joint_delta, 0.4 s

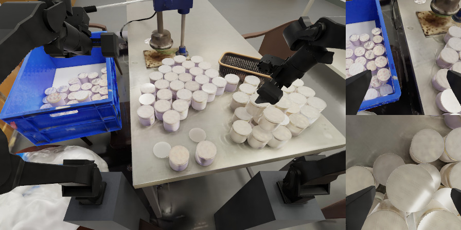R joints 2 81 70 -66 -11 -44, 280 -257 151, 20 20 -96, 74 -67 2, 86. L joints 0 71 73 -44 -1 0, 354 301 270, 75 1 -67, 1 -100 -1, 86. Camera -139 55 552, 63 0 -77, 0 -100 -1

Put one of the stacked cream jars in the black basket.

R502504497494496482500
